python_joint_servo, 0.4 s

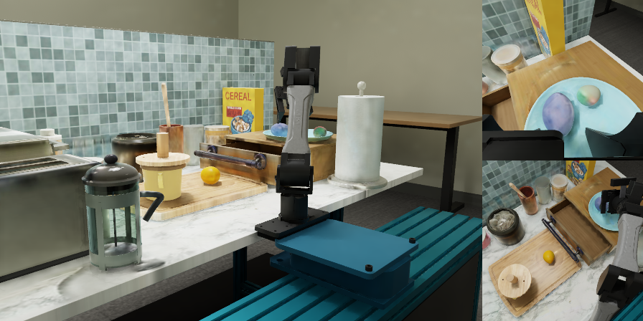R joints -56 129 124 -37 -24 -15, 372 -452 185, 72 -34 -60, -47 -88 -7, 73. Camera -583 774 347, 68 -70 -19, -72 -70 0
arm.servo_j([-0.983, 2.252, 2.171, -0.640, -0.424, -0.259])
arm.gripper.move(0.073)

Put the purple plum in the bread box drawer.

arm.servo_j([-0.953, 2.377, 2.279, -0.638, -0.419, -0.246])
